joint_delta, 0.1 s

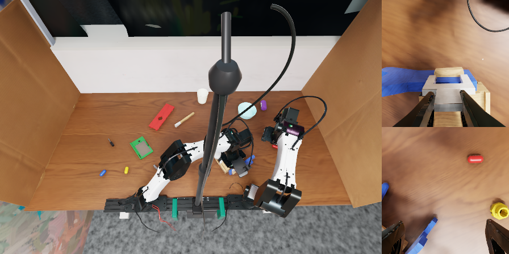R joints -23 69 69 -66 0 1, 244 -363 221, 38 -17 -91, -42 -91 -1, 66. L joints -66 123 108 -63 19 89, 152 -194 115, -19 -31 -93, -43 88 -20, 19. Camera -184 42 995, 55 -2 -84, -2 -100 1

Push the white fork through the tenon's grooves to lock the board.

L500503507494504504486
